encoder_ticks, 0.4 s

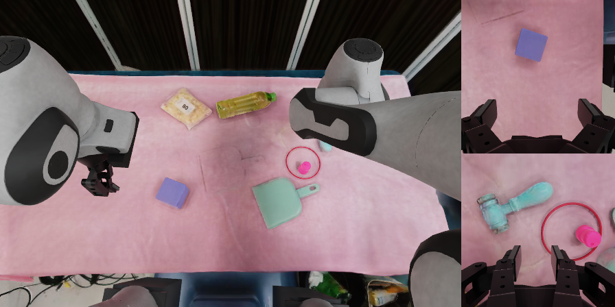R joints -6 12 8 -131 -5 143 52, 534 -233 130, 1 -2 -100, -100 1 -1, 33. L joints -1 -40 -1 -154 -1 112 44, 324 240 302, -4 -1 -100, -100 0 4, 85. Camera 159 -7 846, 36 2 -93, 6 -100 0
1981,2179,2137,559,1991,3673,2635,33,2039,1595,2040,300,2036,3319,2551,85

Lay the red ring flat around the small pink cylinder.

1974,2128,2144,552,2033,3623,2594,84,2039,1595,2040,300,2036,3319,2551,85
